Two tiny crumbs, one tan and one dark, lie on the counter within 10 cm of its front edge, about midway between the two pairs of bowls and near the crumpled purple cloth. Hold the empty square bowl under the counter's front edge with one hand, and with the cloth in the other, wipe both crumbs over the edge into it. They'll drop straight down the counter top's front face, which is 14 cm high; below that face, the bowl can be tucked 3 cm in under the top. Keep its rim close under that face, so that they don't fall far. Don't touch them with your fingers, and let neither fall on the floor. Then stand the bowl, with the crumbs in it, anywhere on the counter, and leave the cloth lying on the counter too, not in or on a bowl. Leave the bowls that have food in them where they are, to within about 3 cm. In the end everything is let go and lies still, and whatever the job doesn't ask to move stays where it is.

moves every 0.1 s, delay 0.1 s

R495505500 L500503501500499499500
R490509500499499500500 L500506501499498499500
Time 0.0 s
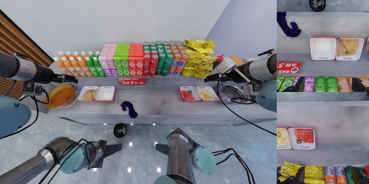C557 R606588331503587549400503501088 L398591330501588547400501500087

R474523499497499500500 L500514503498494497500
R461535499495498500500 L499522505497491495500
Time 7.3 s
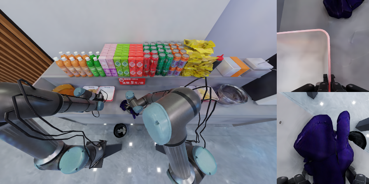C557 R481721341500600500424500435073 L401703354525594522501522403006

R507499550500442500490 L528468474
R507499551500441500490 L539473462
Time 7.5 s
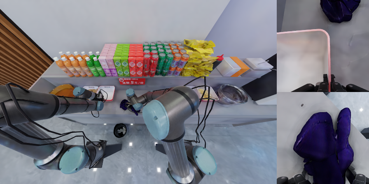C557 R481721347500600500441500419073 L403699352525594522501522403006

R507499551500440500490 L548482451
R507499551500440500490 L555489443
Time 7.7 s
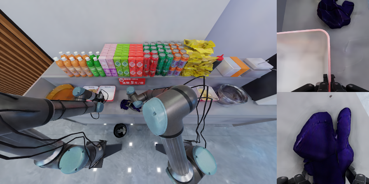C557 R482721353500600500463500407073 L409696347525594522501522402006

R509499549500440500490 L558493439
R510499547500440500490 L560495437
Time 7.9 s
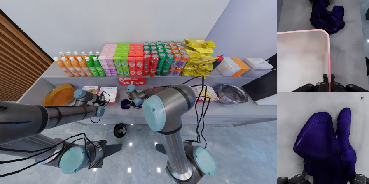C557 R483721359500600500487500401073 L416695340525594522501522402006

R514499543501440500490 L561496437
R517499539501440500490 L562497437
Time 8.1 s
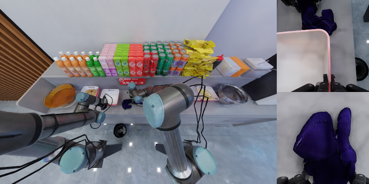C557 R484721364500600500513500401073 L423694333525594521501522402006

R532499534500443500490 L564498438
R546499530500446500490 L565498439
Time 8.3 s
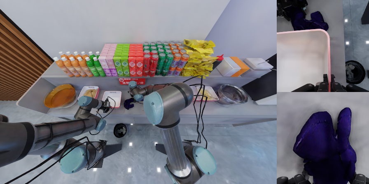C557 R486721369500600500537500407073 L431694325525594521501522402006

R559499523500451499514 L571499438
R567498516500456500506 L577499436
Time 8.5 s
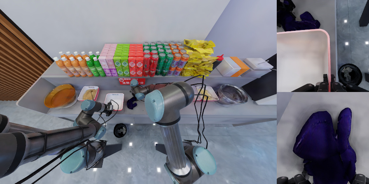C557 R492722372500600500557500418072 L439694318525594521501522402006

R571497509500468500506 L583500435
R572497505500479500506 L588500435
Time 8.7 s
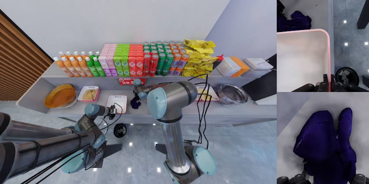C557 R500722374500600500570500429075 L449694311525594521501522402006

R567497503500488500500 L591500436
R561496503501494500500 L592501436
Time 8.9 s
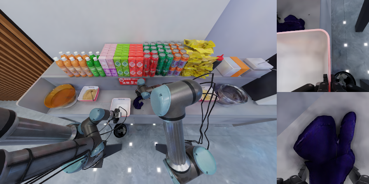C557 R509722374500600499576500435078 L460694303525594522501522402006

R548496502 L593501436
R537496502 L594501436
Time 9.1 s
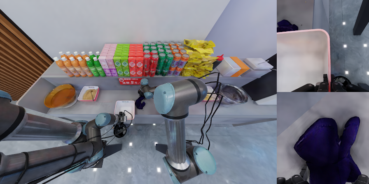C557 R516722374500600499577500436078 L471694296525594522501522402006

R524496502 L596501436
R515496502 L596501436
